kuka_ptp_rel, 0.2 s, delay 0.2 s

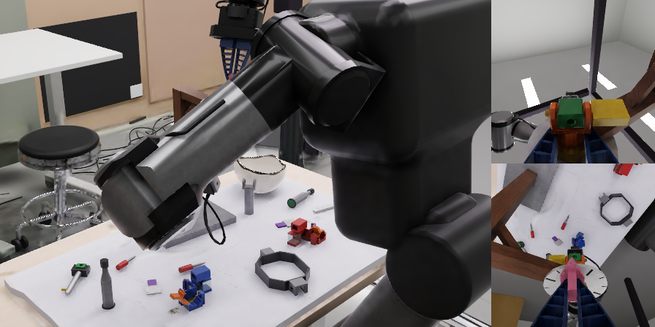R joints -111 -54 89 -71 -131 81 18, 413 -52 384, -13 35 -93, -92 -39 -1, 8. L joints -30 51 -59 -97 -154 39 70, 388 0 317, 41 -89 21, 91 42 -1, 22. Camera -554 884 768, 65 -65 -40, -71 -70 0

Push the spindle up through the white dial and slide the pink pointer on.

R: PTP_REL {A1 0.31, A2 0.14, A3 0.03, A4 0.07, A5 -0.10, A6 -0.03, A7 -0.12}
R: GRIP(0.0)
L: GRIP(0.0)
